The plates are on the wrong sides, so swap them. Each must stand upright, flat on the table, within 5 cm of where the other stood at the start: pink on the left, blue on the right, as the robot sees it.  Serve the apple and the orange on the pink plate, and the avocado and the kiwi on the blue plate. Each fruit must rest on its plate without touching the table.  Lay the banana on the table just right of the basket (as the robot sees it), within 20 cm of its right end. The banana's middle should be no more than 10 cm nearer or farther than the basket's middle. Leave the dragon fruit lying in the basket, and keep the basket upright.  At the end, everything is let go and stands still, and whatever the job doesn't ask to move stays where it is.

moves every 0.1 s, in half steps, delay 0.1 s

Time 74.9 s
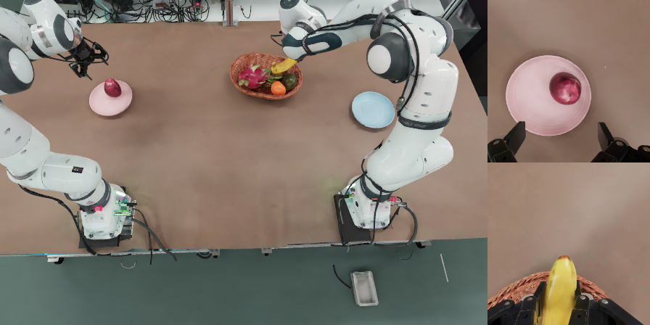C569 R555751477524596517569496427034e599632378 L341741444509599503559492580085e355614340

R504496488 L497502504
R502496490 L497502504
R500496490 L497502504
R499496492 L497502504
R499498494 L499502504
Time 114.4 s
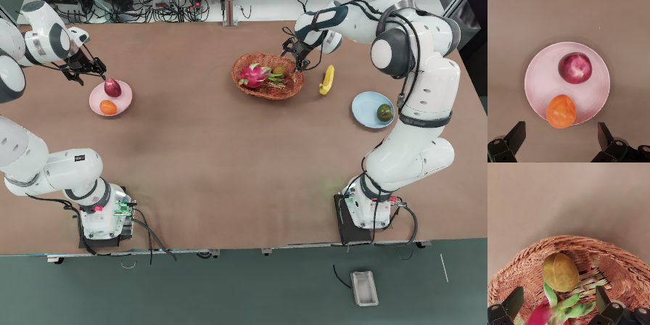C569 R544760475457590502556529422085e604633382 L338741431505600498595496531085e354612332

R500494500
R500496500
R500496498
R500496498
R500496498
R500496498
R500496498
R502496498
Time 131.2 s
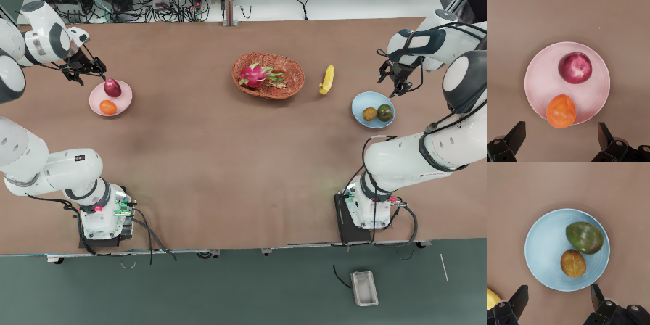C569 R643741427493600494542498409076e625610333 L338741431505600498595496531085e354612332

done
